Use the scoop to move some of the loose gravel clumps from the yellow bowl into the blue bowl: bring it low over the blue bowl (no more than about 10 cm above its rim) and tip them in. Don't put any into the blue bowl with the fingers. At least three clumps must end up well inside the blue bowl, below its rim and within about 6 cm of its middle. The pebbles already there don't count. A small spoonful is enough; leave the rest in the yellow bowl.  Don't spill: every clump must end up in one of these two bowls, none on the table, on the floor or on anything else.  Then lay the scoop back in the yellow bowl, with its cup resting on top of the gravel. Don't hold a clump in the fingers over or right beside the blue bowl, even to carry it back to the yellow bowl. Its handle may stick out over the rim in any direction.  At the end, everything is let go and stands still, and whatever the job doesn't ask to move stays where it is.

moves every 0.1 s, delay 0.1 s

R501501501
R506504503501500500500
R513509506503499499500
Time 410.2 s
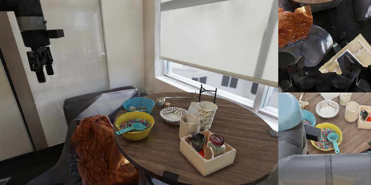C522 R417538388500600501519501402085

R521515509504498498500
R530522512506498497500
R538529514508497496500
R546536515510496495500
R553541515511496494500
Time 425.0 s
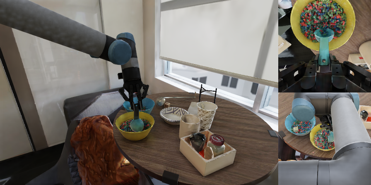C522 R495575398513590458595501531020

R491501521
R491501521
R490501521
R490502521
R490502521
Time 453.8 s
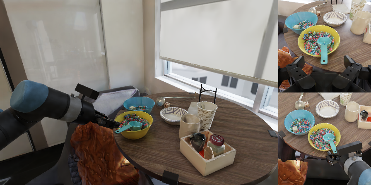C522 R472578378553563557573501432085

hold
hold
hold
hold
hold
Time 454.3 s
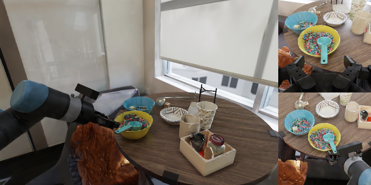C522 R472578378553563557573501432085

done
